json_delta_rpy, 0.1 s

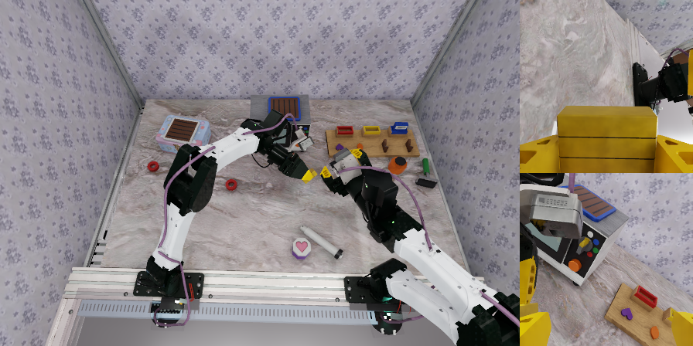R 297 -180 220, 92 31 -24, 39 -81 44, 74. L 301 -98 145, -41 -83 -38, -66 -2 75, 50. Camera -167 13 906, 53 4 -85, 3 -100 -2

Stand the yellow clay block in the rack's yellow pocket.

{"right": {"position": {"x": -8.1, "y": 8.7, "z": -5.9}, "rotation": {"roll": 0.0, "pitch": -0.2, "yaw": 2.0}, "grip": 0.81}, "left": {"position": {"x": 2.7, "y": 1.6, "z": 3.4}, "rotation": {"roll": -1.2, "pitch": 1.1, "yaw": 0.4}, "grip": 0.41}}
